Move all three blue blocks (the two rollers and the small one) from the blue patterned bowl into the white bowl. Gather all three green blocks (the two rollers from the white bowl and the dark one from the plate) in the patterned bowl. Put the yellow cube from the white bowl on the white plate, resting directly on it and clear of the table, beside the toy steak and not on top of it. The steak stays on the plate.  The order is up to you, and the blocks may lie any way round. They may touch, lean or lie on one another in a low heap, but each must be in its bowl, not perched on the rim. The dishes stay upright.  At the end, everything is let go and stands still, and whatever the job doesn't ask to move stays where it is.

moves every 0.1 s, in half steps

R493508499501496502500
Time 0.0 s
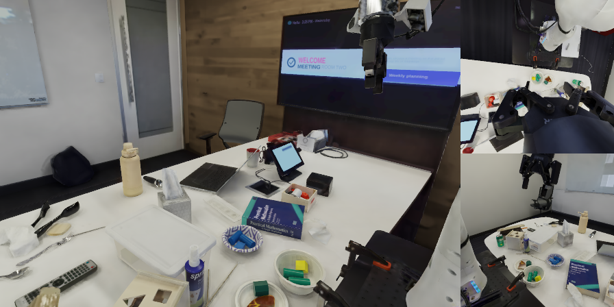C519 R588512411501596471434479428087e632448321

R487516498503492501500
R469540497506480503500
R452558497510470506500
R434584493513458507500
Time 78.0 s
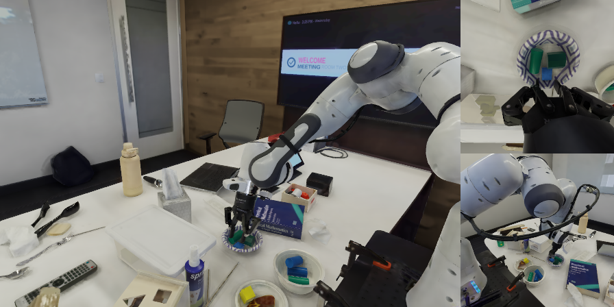C519 R510645439484596475582500443044e597503417

R502496499
R502496499
R502496499
R502496499
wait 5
R500502496
R500506496
R501506497
R499506498
R499506498
R499506498
R499506498
R499506498
R499506498
R499506498
R500506500
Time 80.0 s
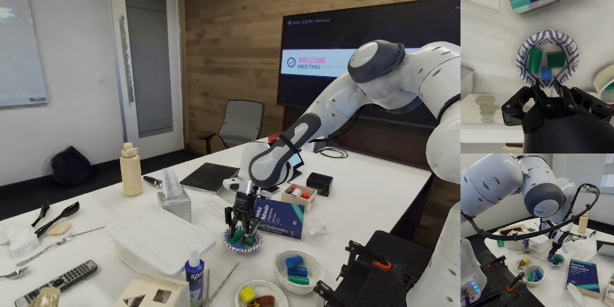C519 R510645439484596475582499443044e597503417

R500506500
R498504501
R497504502
R497502502
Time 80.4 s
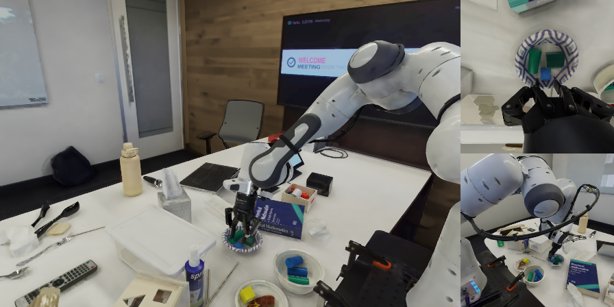C519 R511645439484595475582499443044e597503417

R497502504
R497502504
R497500504
R497500504
R497500504
R497500504
R497500504
R497502504
R497502504
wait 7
R503484498511496491500
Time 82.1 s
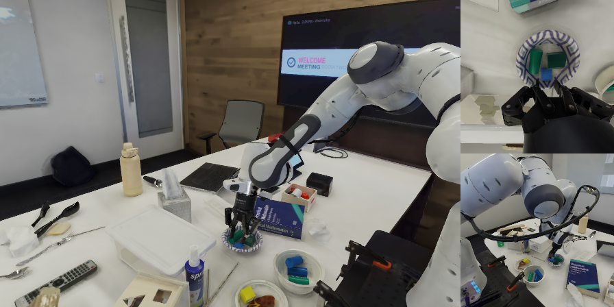C519 R510646439483595475582500443044e596503417

R507470496523494483500
R508446498542492468500
R511424499556492457500
R512428500556494457500
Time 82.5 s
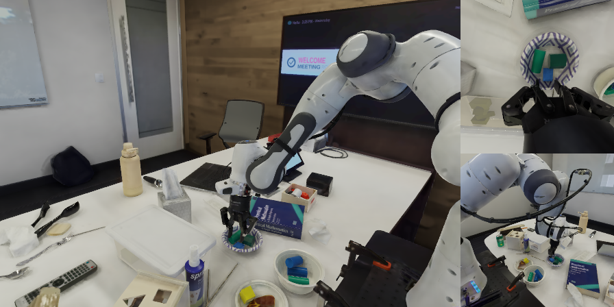C519 R509643439497600492586499449044e585496412

R514440501552496462500
R522474502535500476500
R533506502519504485500
R540528503509506491500
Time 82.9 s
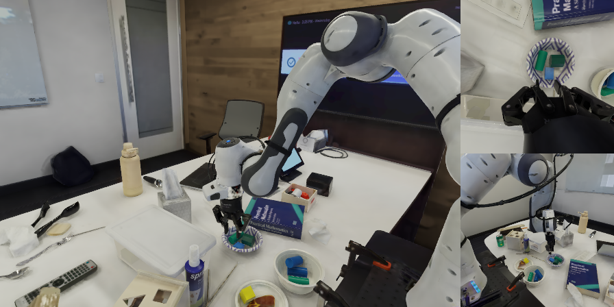C519 R507640439508599510587498452044e571488403

R537536505504506495500
R526532502502506499500
R513526499502506499500
R506516499503506501500
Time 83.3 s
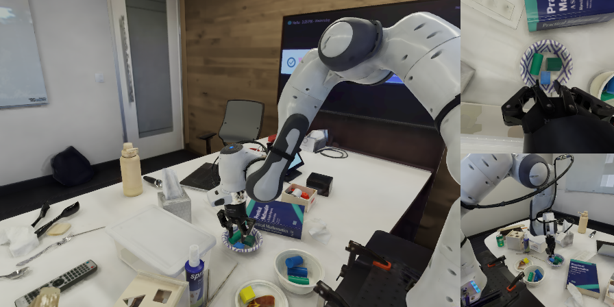C519 R511644440510599510587496451044e571490404

R503508501503506501500
R503504501503506501500
R504502503503506501500
R504502503503506501500
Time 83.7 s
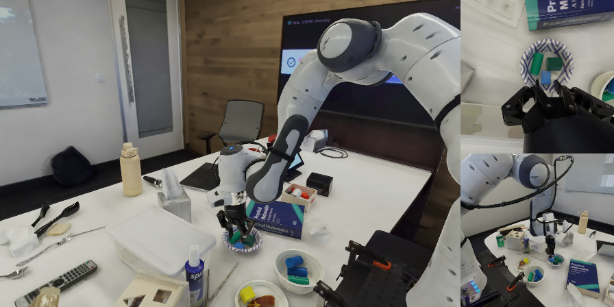C519 R510644439510599510587497451044e570490404

R505504502503506501500
R505504502
R504502500
hold
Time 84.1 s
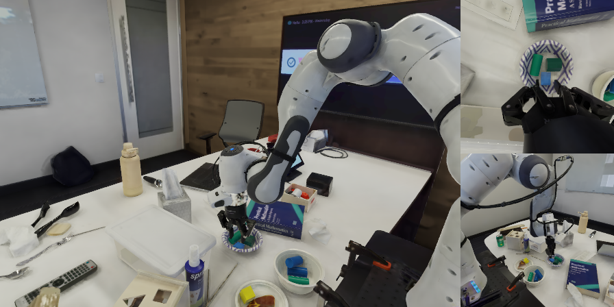C519 R511645440510599511586497449044e571491404

hold
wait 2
R502506499498500497500
R504512500497500495500
R504524500496500493500
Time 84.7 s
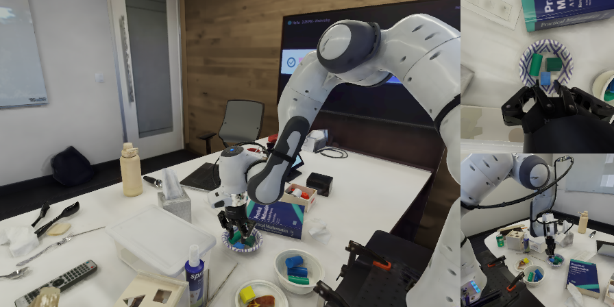C519 R511645440510599511586497449044e570491404

R506532503495500491500
R506538503495500491500
R505538504496498493500
R503532505496498493500
